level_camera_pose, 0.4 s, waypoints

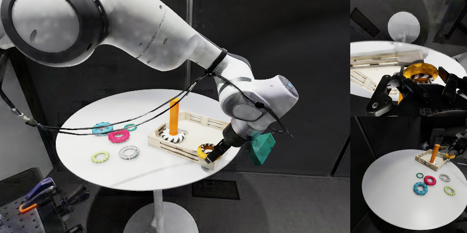R 138 458 546, -38 87 31, -64 0 -77, 85. Camera 520, 0 48 88, 100 0 0
R534614387462587531436500423085

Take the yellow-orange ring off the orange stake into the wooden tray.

R534614387461587531436500423044
